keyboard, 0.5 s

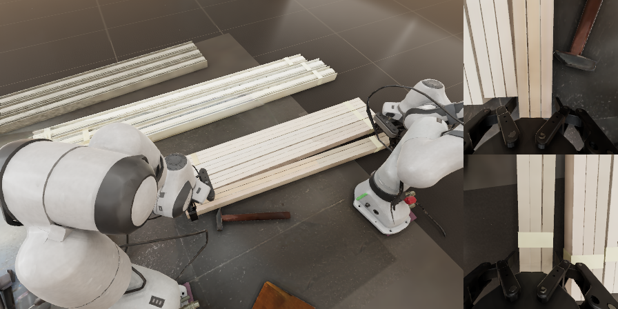R 705 959 720, -6 100 0, -36 -2 93, 88. L -161 957 393, 0 100 1, 35 1 -94, 88. Camera 979, 0 83 56, 100 0 0

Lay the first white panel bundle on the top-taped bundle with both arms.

R> f1 L> f2 x1
